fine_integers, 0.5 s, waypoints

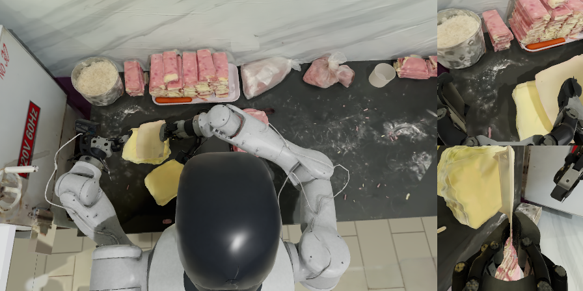R 430 178 119, 2 89 -46, 1 46 89, 2. L 457 335 156, 92 -28 -27, -29 -96 1, 120. Camera 35 0 1082, 34 -2 -94, -6 -100 0
42966,17812,11919,327,26747,16276,222,45712,33459,15628,23411,-3367,17733,12020

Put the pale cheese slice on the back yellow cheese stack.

43054,20148,8536,239,26912,16027,572,45712,33459,15628,23411,-3367,17733,12020
